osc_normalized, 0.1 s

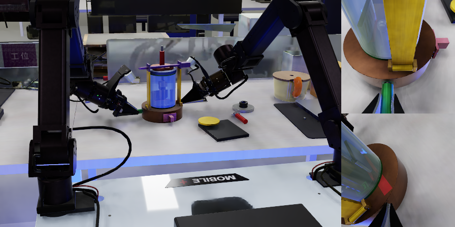R 438 -48 34, 16 85 -50, 81 -41 -43, 0. L 404 106 26, 15 -84 -51, -99 -17 -1, 12. Camera -726 238 437, 92 -19 -35, -20 -98 1

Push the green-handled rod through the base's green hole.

[0.000, 0.000, 0.000, 0.000, 0.000, 0.000, 1.00, 0.000, 0.000, 0.000, 0.000, 0.000, 0.000, 1.00]
